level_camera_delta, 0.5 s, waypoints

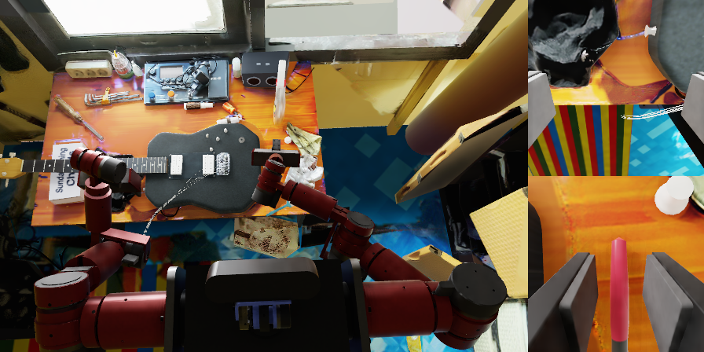R 27 1221 508, 3 87 50, 100 0 -5, 27. L -450 1142 346, 3 100 -1, 100 -3 4, 78. Camera 1250, -1 94 33, 100 1 0

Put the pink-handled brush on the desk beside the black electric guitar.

R500509501500500500499 L500500500500500500499
